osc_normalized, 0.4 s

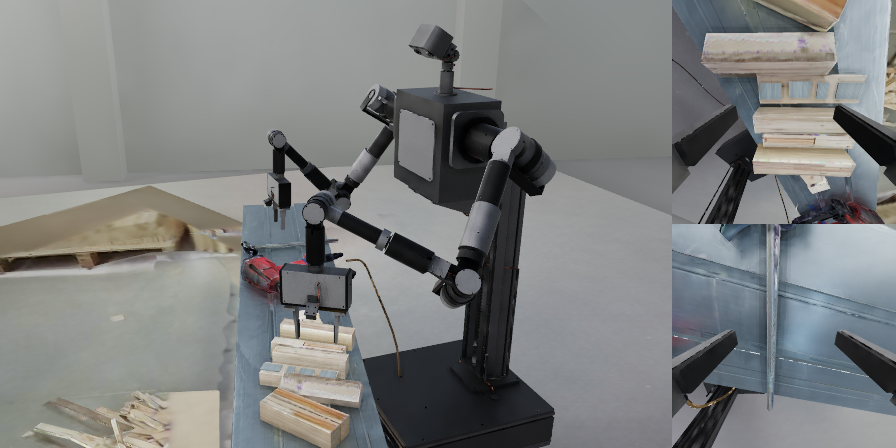R 403 -416 93, 3 1 -100, 0 -100 -1, 82. L 554 454 136, 0 1 -100, 84 -55 -1, 82. Camera 955 1676 872, -32 -88 -34, -94 34 0

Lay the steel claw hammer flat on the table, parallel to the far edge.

[0.238, 0.072, -0.118, -0.023, 0.040, -0.076, -0.16, 0.000, 0.000, 0.000, 0.000, 0.000, 0.000, -1.00]
